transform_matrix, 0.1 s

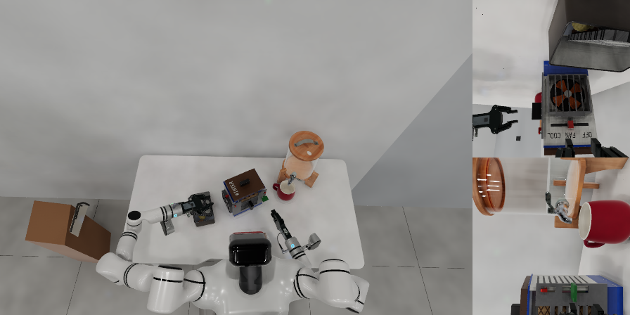R 334 -142 119, 91 40 -11, -10 -5 -99, 25. L 376 154 196, 39 -84 -37, 91 42 0, 29. Camera -93 44 1396, 50 -1 -87, -3 -100 0
right matrix: 0.406 -0.099 0.909 0.334 -0.914 -0.045 0.403 -0.142 0.001 -0.994 -0.109 0.119; gripper: 0.025
left matrix: -0.153 0.910 0.386 0.376 0.340 0.415 -0.844 0.154 -0.928 0.002 -0.373 0.196; gripper: 0.029

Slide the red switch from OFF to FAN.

right matrix: 0.406 -0.099 0.909 0.335 -0.914 -0.044 0.403 -0.142 0.000 -0.994 -0.109 0.119; gripper: 0.026
left matrix: -0.152 0.910 0.387 0.372 0.342 0.416 -0.843 0.162 -0.927 0.004 -0.374 0.198; gripper: 0.030
